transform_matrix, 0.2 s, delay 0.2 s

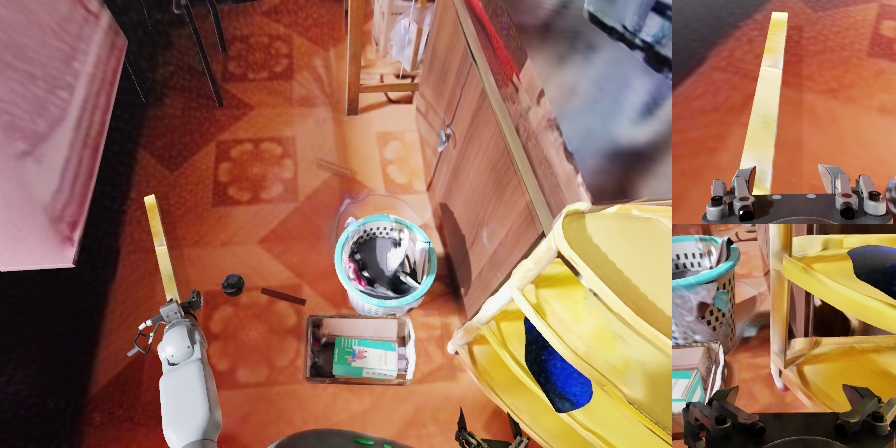R 307 -210 242, 82 13 -56, 15 -99 -1, 97. L 444 602 63, 57 48 -66, 66 -75 3, 60. Camera 108 66 1246, 49 12 -86, 24 -97 0
right matrix: 0.553 0.150 0.819 0.307 0.078 -0.989 0.128 -0.210 0.829 -0.007 -0.559 0.242; gripper: 0.097
left matrix: 0.485 0.662 0.572 0.444 0.454 -0.749 0.482 0.602 0.747 0.026 -0.664 0.063; gripper: 0.060

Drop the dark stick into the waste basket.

left matrix: 0.418 0.748 0.516 0.482 0.554 -0.660 0.508 0.562 0.720 0.073 -0.690 0.064
